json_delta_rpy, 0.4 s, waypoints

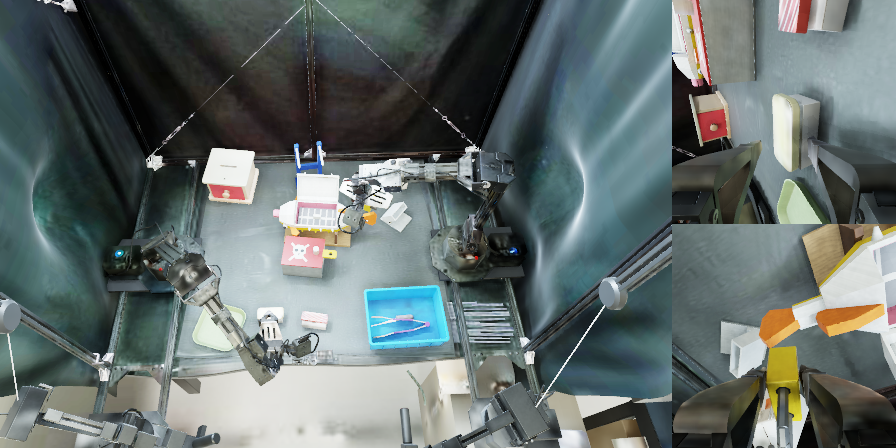R 102 -161 175, 21 -12 -97, 47 88 -1, 22. L -210 142 47, 85 1 -53, -53 0 -85, 39. Camera -690 -14 1340, 53 -3 -85, -4 -100 1

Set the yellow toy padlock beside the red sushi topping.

{"right": {"position": {"x": -33.1, "y": 2.5, "z": -5.3}, "rotation": {"roll": -0.7, "pitch": -0.1, "yaw": 16.9}, "grip": 0.16}, "left": {"position": {"x": -5.9, "y": -3.1, "z": 79.0}, "rotation": {"roll": -1.0, "pitch": 1.3, "yaw": -0.7}, "grip": 0.63}}
